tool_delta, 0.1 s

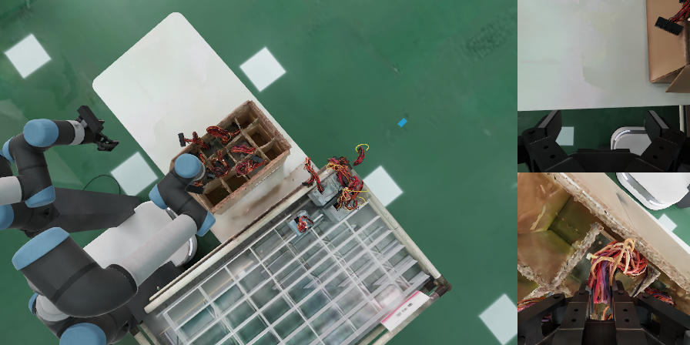R -223 1337 136, -1 100 -1, -98 -1 21, 14. L -533 1196 274, 27 94 22, 62 1 -79, 85. Camera 1469, 0 99 11, 100 0 0

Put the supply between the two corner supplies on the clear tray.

R499499449500499500486 L500500500
